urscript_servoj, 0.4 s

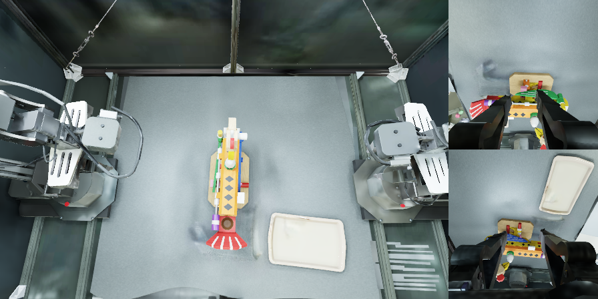R joints -1 -38 15 0 94 -3, -5 -266 334, 1 32 -95, -100 -6 -3, 42. L joints 0 -39 19 0 92 0, 3 272 314, -1 -31 -95, 100 -1 -1, 25. Camera -146 29 828, 32 1 -95, 1 -100 0
servoj([-0.0134, -0.6677, 0.2589, 0.0047, 1.6451, -0.0521]) # right
rq_move(76) # right
servoj([-0.0023, -0.6762, 0.3243, -0.0038, 1.5987, -0.0086]) # left
rq_move(148) # left

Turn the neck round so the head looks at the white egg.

servoj([-0.0082, -0.6615, 0.3102, 0.0008, 1.6095, -0.0233]) # right
rq_move(73) # right
rq_move(144) # left
